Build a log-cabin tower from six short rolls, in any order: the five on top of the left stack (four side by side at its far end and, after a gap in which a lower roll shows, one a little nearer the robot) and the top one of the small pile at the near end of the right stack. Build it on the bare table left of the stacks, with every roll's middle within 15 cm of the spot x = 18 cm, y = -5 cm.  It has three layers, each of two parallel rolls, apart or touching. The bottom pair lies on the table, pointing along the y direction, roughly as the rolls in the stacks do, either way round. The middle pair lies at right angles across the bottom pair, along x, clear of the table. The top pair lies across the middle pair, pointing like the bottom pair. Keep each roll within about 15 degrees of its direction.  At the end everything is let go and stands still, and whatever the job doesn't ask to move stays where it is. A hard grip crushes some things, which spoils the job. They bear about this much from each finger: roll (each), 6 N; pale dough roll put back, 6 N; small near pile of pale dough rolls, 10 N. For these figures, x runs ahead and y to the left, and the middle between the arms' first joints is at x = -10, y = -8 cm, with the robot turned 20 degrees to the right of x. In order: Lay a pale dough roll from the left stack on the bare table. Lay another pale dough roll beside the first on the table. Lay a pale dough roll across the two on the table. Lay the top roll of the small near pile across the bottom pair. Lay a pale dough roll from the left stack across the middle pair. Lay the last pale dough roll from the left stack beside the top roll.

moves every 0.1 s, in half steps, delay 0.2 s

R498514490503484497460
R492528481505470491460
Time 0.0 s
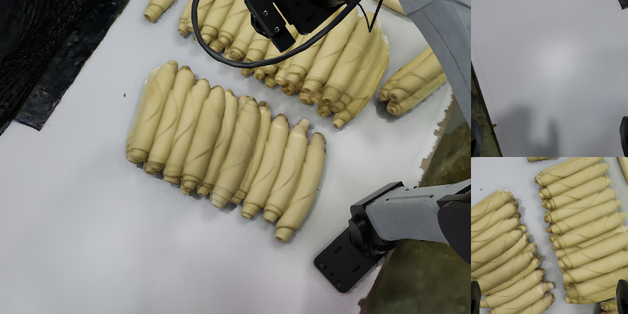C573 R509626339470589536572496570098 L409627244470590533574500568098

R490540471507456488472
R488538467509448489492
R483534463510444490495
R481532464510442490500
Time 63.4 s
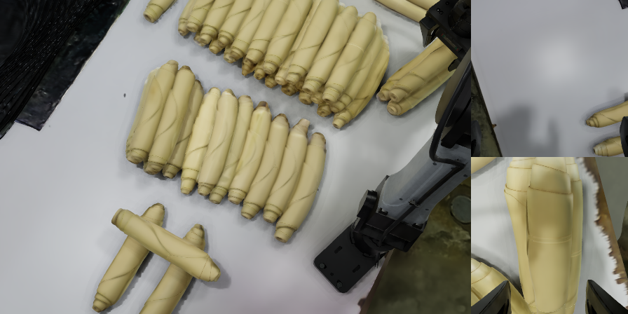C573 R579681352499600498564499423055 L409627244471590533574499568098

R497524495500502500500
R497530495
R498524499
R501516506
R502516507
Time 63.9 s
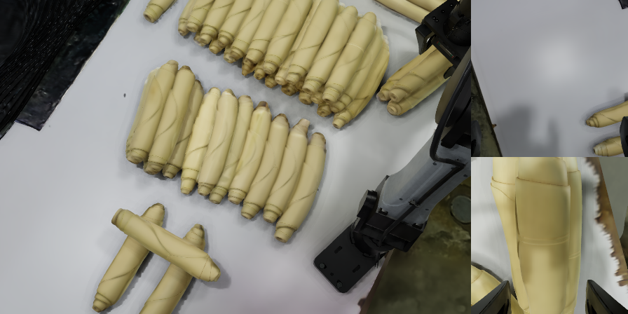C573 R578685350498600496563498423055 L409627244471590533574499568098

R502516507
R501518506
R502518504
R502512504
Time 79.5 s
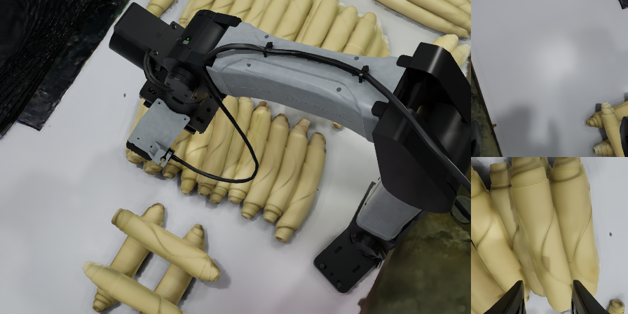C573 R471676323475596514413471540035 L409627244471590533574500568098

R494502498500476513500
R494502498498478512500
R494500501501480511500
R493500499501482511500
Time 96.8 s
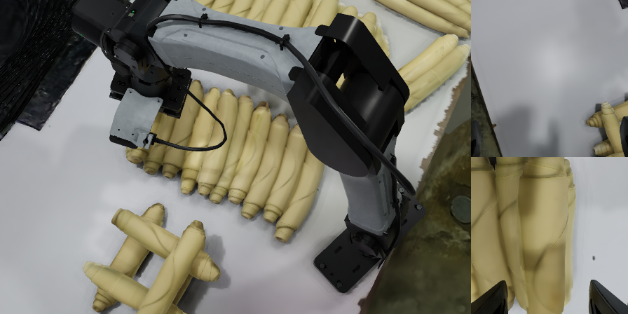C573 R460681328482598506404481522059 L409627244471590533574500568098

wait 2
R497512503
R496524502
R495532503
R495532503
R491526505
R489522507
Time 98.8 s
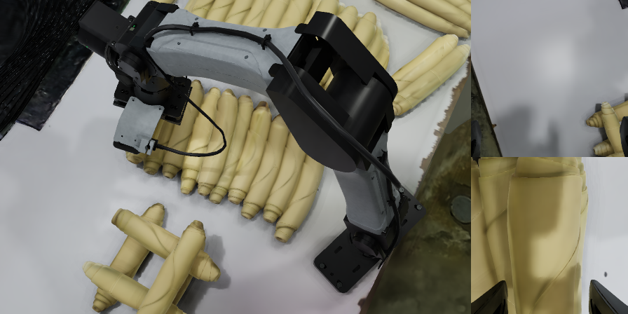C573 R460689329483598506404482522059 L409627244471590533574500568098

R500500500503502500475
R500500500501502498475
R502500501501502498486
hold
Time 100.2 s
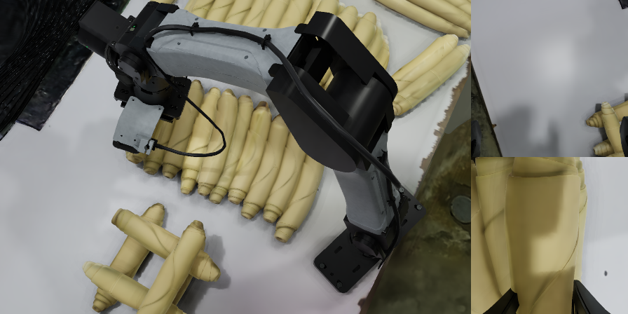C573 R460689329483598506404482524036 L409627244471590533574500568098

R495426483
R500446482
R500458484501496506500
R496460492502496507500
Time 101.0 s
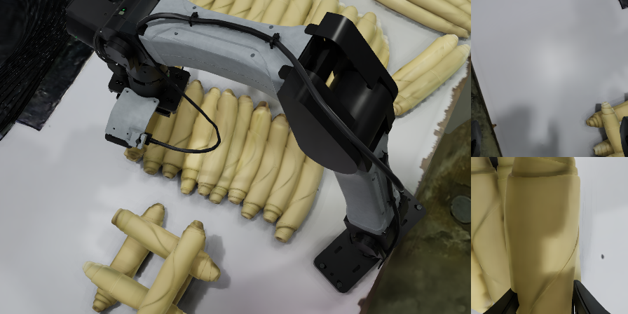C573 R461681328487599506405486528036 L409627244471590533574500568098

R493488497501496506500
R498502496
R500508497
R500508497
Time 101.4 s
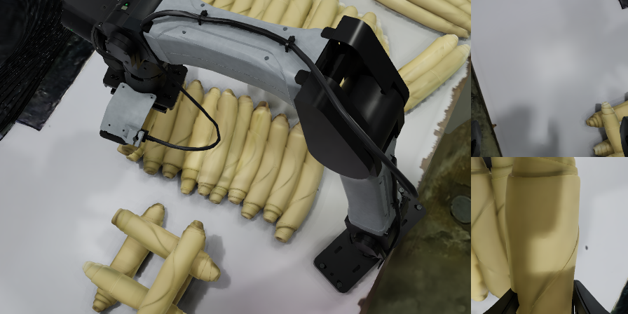C573 R460676328483598508405481527036 L409627244471590533574500568098

R500508497
R500506497
R500506500
R500506500
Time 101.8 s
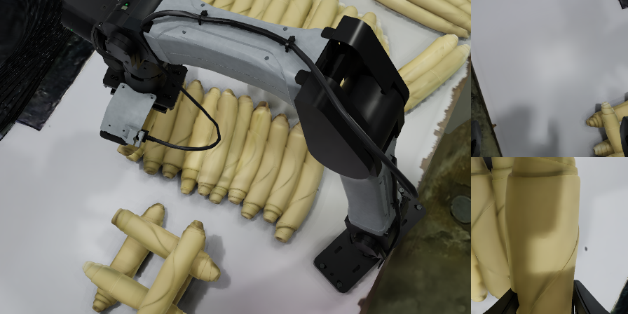C573 R459676328482598508405481526036 L409627244471590533574500568098

R500506500
R502506501
R502506501
R502504501
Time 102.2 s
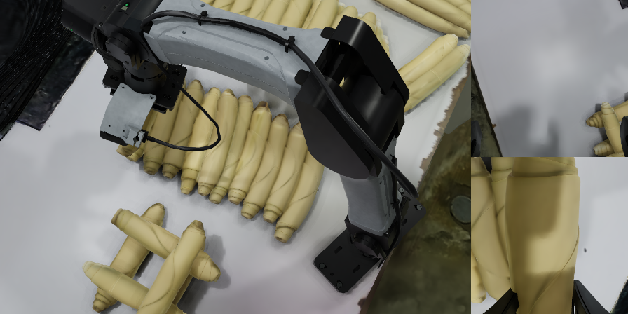C573 R459676328482598507405481526036 L409627244471590533574500568098

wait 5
R497490475501504498500
R495480449501506498500
R493478422501508498500
R495474411501512498500
R501474413503516500500
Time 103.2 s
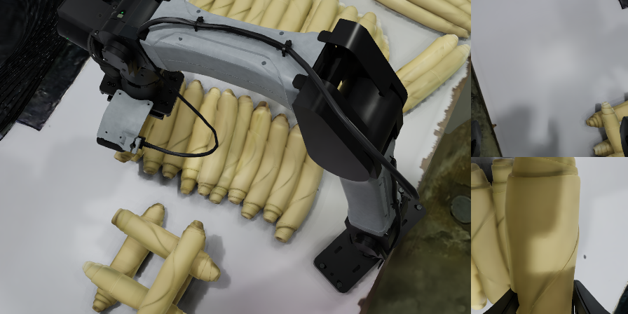C573 R458676323482598507405481525036 L409627244471590533574500568098

R502474419503518500500
R500480420503520500500
R500482420504520501500
R500482420506520499500
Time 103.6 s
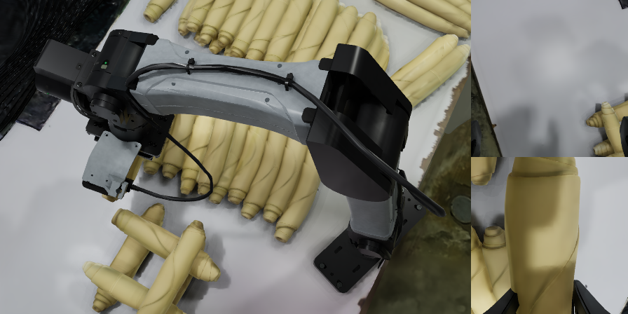C573 R456675308483598506406482527036 L409627244471590533574500568098

R499480422506520499500
R495478424506522502500
R496478425506522502500
R494478425505522504500
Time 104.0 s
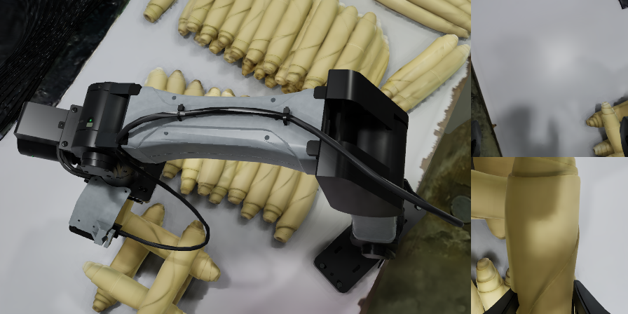C573 R454675293485599506406483531036 L409627244471590533574500568098

R491478426505520504500
R491476454506518505500
R487486461506518505500
R488496467506518502500
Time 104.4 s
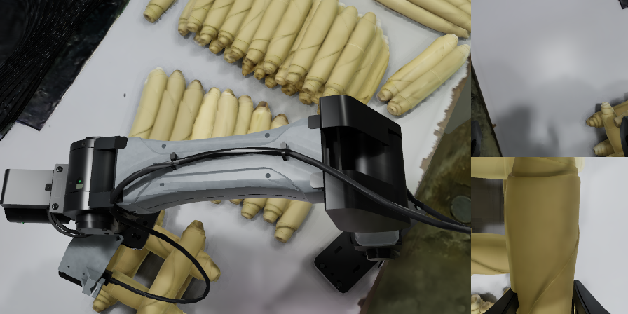C573 R454674278485599506408484536036 L409627244471590533574500568098

R489502463506514502500
R488504470504512501500
R490512484504510501500
R488516496506510502500
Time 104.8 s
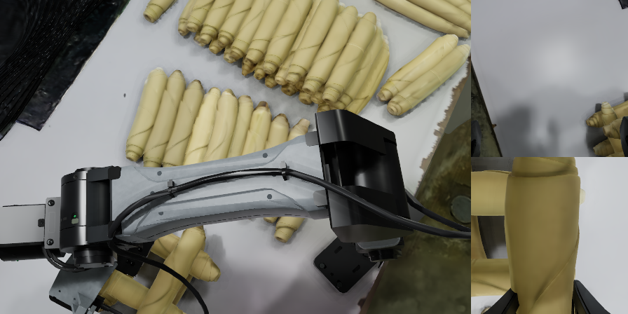C573 R453674271485599507410483540036 L409627244471590533574500568098

R487520497506508502500
R490524497506506502500
R493528497506506499500
R495530496506504499500
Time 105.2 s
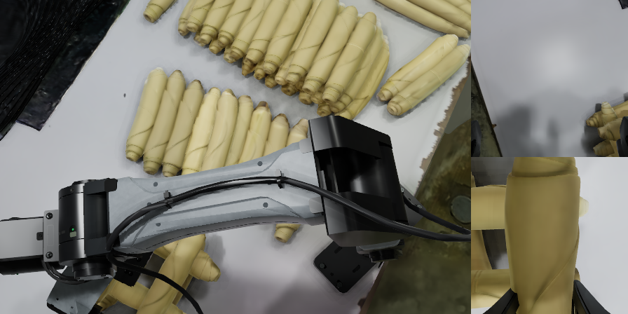C573 R453675269485599508411483543036 L409627244471590533574500568098

R493528497506504499500
R494524498507504501500
R493518499507504501500
R494514501506504502500
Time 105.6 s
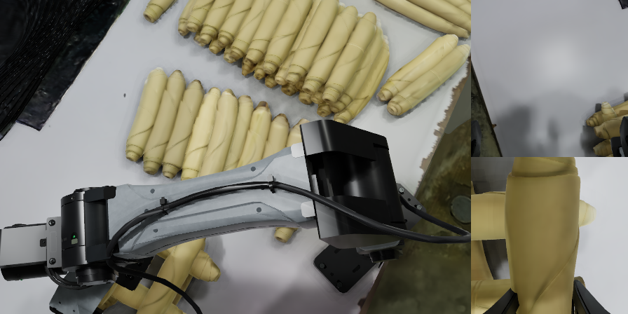C573 R453678269485599508411483543036 L409627244471590533574500568098

R496510502504504501500
R497510503506504499500
R496508502506502499500
R495506503506502499500
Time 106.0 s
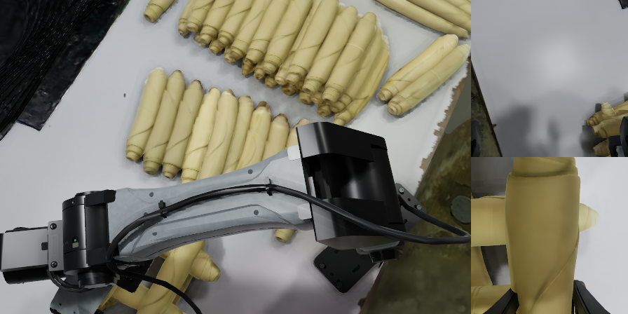C573 R453679268485598508412483544036 L409627244471590533574500568098

R496506502
R496504502
R496502502
R496502502
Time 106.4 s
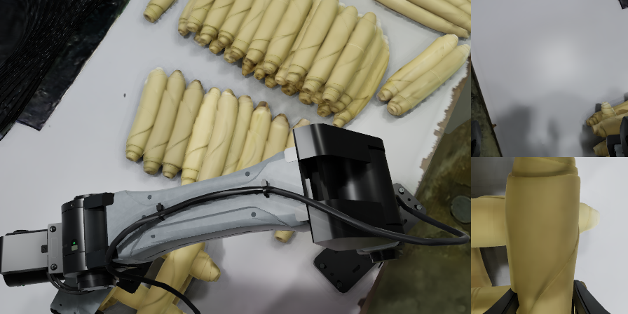C573 R453680268485598510412482544036 L409627244471590533574500568098

R496500502
R496500502
R496500502
hold
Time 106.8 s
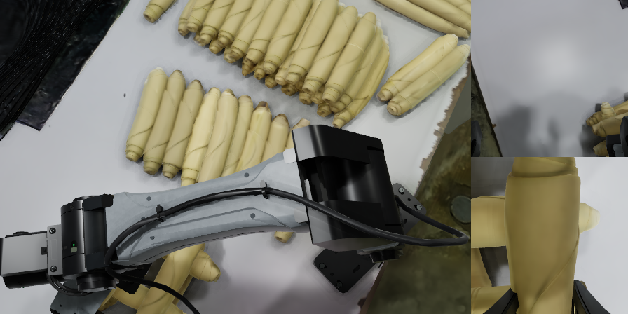C573 R453680268485598510412482544036 L409627244471590533574500568098

R496500502
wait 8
R497500500500502503515
R497500500500500503515
R500500500500500500508
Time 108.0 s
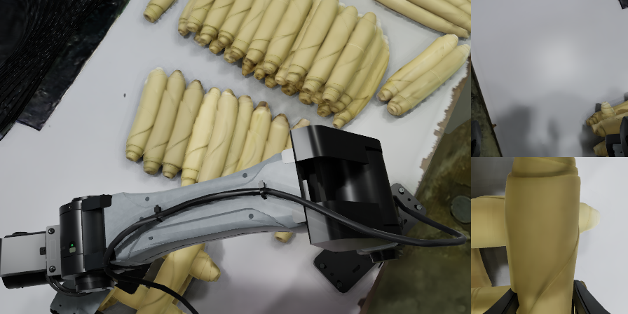C573 R452680268485598511412482544038 L409627244471590533574500568098

R511498499
R511498499
R511498499
R514478496
R515456494
R521432499
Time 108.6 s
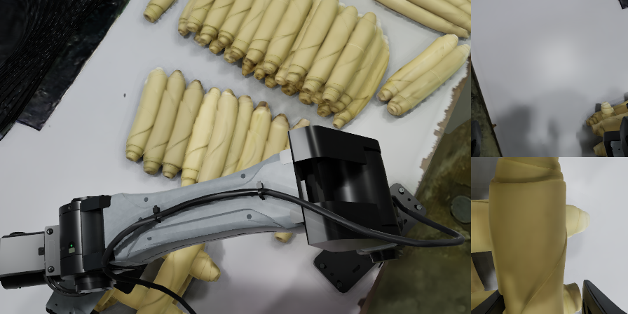C573 R451680269484598512413480544050 L409627244471590533574500568098

R525416505
R538418523
R548422539
R554432554
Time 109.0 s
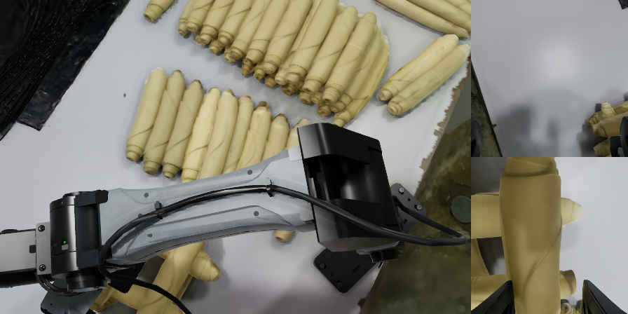C573 R452674269485598512412481544050 L409627244471590533574500568098

R554442564
R555456565
R560468562498494496500
R558476555497492495500
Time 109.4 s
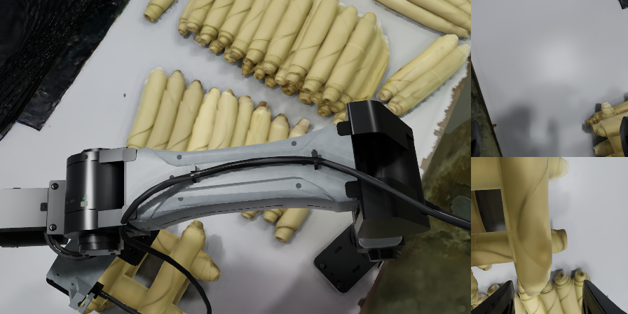C573 R456664278483598513414479546050 L409627244471590533574500568098

R552480544495490496500
R543482532494490498500
R534486515494490498500
R531488510494492498500
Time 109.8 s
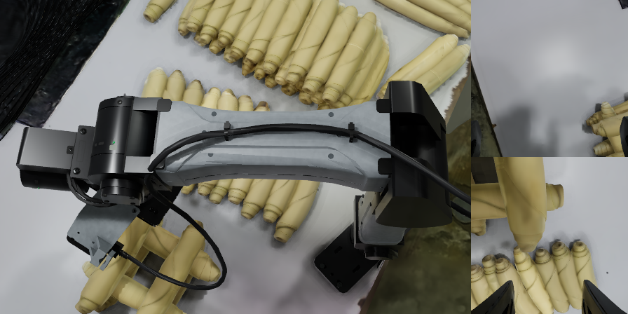C573 R462661289484598514414479547050 L409627244471590533574500568098

R529488508494492498500
R531488510494494498500
R531486510496494499500
R529488506496494499500
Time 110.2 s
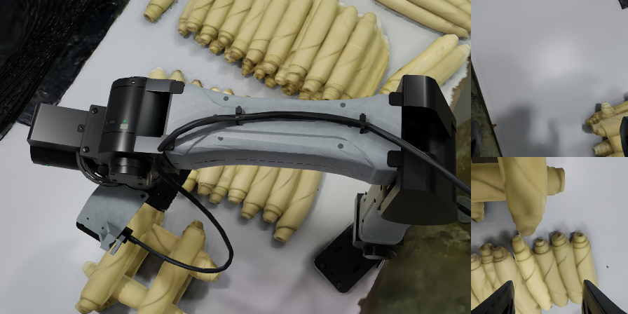C573 R464661293484598514413480546050 L409627244471590533574500568098

R529488506496494499500
R528488507493496499500
R527490504493496499500
R525490497494496501500
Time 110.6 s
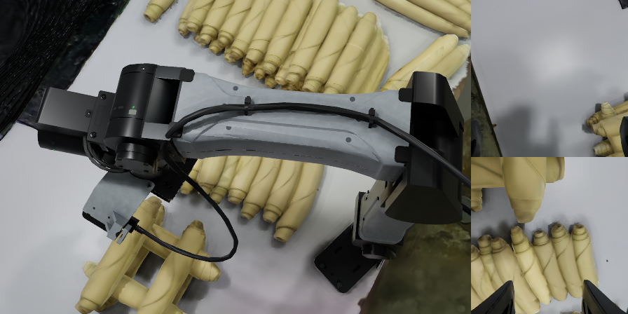C573 R466660296484598514413480545050 L409627244471590533574500568098

R520492491496494499500
R519492490496494499500
R517492488496494499500
R516492490494496501500
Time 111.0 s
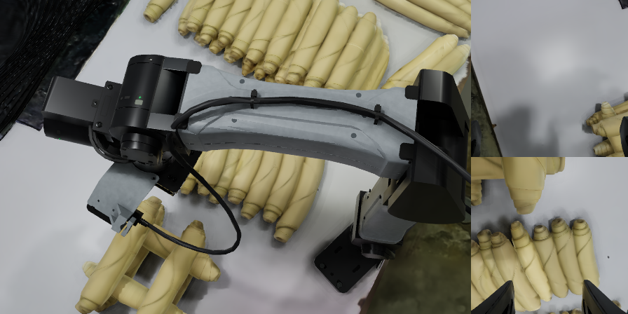C573 R467660297484598514413480545050 L409627244471590533574500568098

R516492490496496499500
R511496493
R505500497
hold
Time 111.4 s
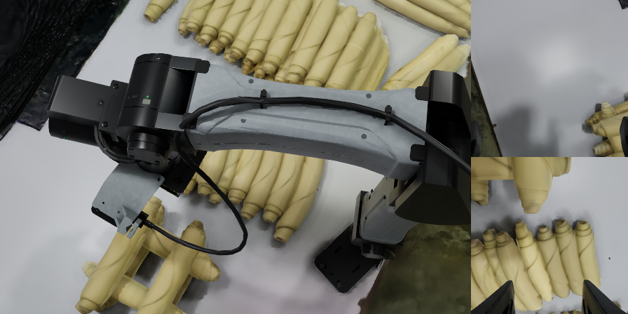C573 R469658296484598512412480544050 L409627244471590533574500568098

hold
hold
hold
hold
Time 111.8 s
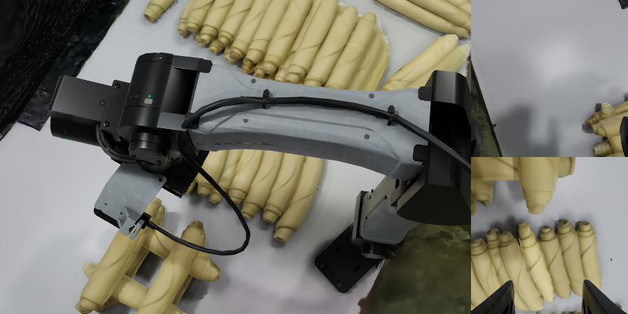C573 R469658296484598511412481543050 L409627244471590533574500568098

hold
hold
hold
hold
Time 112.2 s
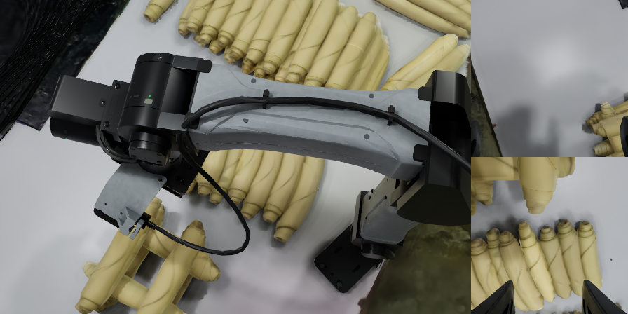C573 R469658296484598511412481543050 L409627244471590533574500568098

hold
hold
hold
hold
